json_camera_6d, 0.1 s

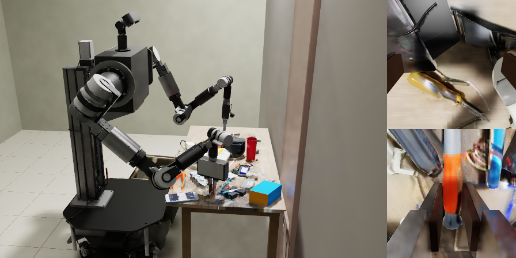R 89 294 1813, 0 94 34, 87 17 -47, 13. L 192 -14 2367, -5 94 33, -11 33 -94, 71. Camera 913, 0 -94 -34
{"right": {"position": [0.089, 0.294, 1.813], "rotation": [0.498, -0.298, 0.814, 0.867, 0.169, -0.469], "gripper": 0.013}, "left": {"position": [0.192, -0.014, 2.367], "rotation": [0.993, 0.081, -0.087, -0.109, 0.327, -0.939], "gripper": 0.071}}

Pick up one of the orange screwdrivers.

{"right": {"position": [0.089, 0.287, 1.811], "rotation": [0.500, -0.298, 0.813, 0.866, 0.170, -0.470], "gripper": 0.008}, "left": {"position": [0.193, -0.027, 2.362], "rotation": [0.993, 0.080, -0.087, -0.109, 0.327, -0.939], "gripper": 0.064}}
